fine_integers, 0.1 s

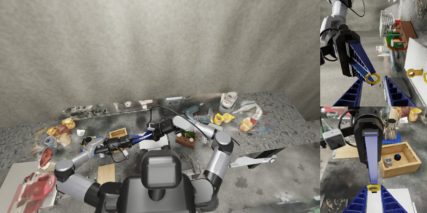R 378 78 217, -10 87 -49, 99 12 1, 22. L 374 92 209, 12 -99 -1, -1 1 -100, 38. Camera -106 -21 1155, 62 -2 -78, -5 -100 -1
37776,7835,21679,-14623,-16502,-8644,2226,37418,9217,20933,-1453,21686,-21531,3831

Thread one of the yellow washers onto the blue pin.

37808,7796,21665,-14630,-16501,-8647,1578,37410,9026,21062,-1367,21653,-21497,1572
